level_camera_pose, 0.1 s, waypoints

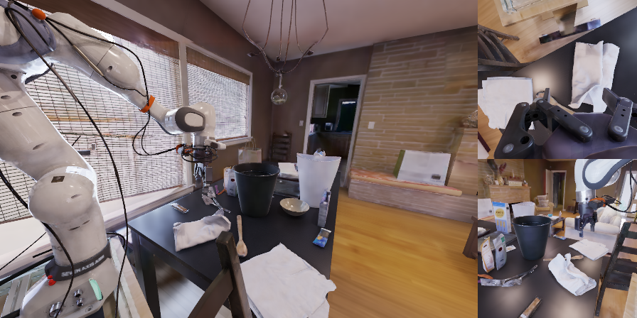R -149 282 637, -4 98 -18, -52 13 84, 89. Camera 544, 0 23 97, 100 -1 0
R463570409496598482448513584089

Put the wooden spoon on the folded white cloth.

R465572410496598482448513584083
